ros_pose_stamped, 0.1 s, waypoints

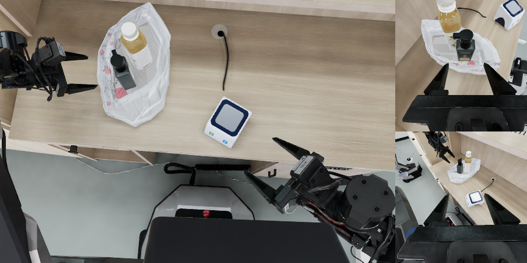R 234 -97 302, 61 69 -38, 75 -66 0, 78. L 482 327 129, 32 -77 -55, -92 -39 0, 79. Camera 156 26 837, 23 1 -97, 2 -100 0
right_pose: {position: {x: 0.2342, y: -0.0966, z: 0.3016}, orientation: {x: -0.757, y: -0.342, z: -0.508, w: 0.227}}
right_gripper: {position: 0.0778}
left_pose: {position: {x: 0.4818, y: 0.3265, z: 0.1294}, orientation: {x: 0.733, y: -0.488, z: 0.394, w: 0.261}}
left_gripper: {position: 0.0788}

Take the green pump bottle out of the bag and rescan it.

right_pose: {position: {x: 0.2342, y: -0.0967, z: 0.3015}, orientation: {x: -0.756, y: -0.343, z: -0.508, w: 0.228}}
right_gripper: {position: 0.0767}
left_pose: {position: {x: 0.4860, y: 0.3192, z: 0.1250}, orientation: {x: 0.731, y: -0.490, z: 0.398, w: 0.260}}
left_gripper: {position: 0.0790}
